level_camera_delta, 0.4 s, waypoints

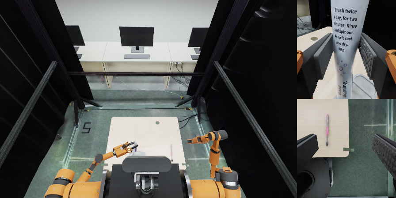R 404 1121 467, -2 96 27, 100 2 1, 72. L -78 1230 492, 84 24 49, 53 -17 -83, 33. Camera 1491, 2 77 64, 100 -3 0

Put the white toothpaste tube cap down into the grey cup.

R500500500 L516500491500500499493
